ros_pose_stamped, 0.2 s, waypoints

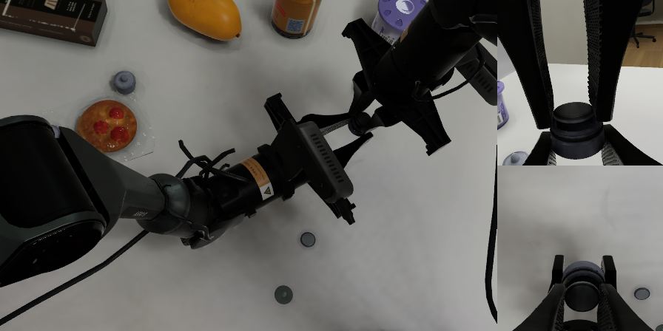R 313 -209 131, -1 14 -99, -85 -52 -7, 18. L 311 -203 97, 52 -85 -6, -85 -52 -6, 26. Camera 3 -6 708, 39 -10 -92, -1 -99 10
right_pose: {position: {x: 0.3128, y: -0.2092, z: 0.1311}, orientation: {x: -0.870, y: 0.489, z: 0.036, w: 0.058}}
right_gripper: {position: 0.0181}
left_pose: {position: {x: 0.3108, y: -0.2033, z: 0.0975}, orientation: {x: 0.623, y: -0.376, z: 0.609, w: 0.315}}
left_gripper: {position: 0.0255}

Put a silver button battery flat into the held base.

right_pose: {position: {x: 0.3135, y: -0.2090, z: 0.1312}, orientation: {x: -0.871, y: 0.487, z: 0.033, w: 0.060}}
right_gripper: {position: 0.0066}
left_pose: {position: {x: 0.3109, y: -0.2033, z: 0.0973}, orientation: {x: 0.623, y: -0.376, z: 0.609, w: 0.316}}
left_gripper: {position: 0.0040}
